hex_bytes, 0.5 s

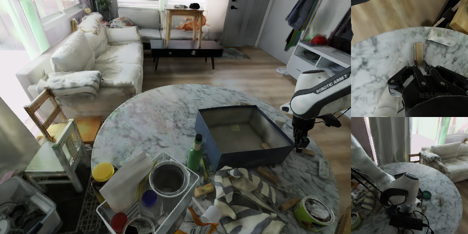R 580 564 514, 21 95 -22, -33 -14 -93, 25. Camera 585, 3 63 78, 100 -5 0

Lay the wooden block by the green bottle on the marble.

7FF7F980D7FA8027F96AA
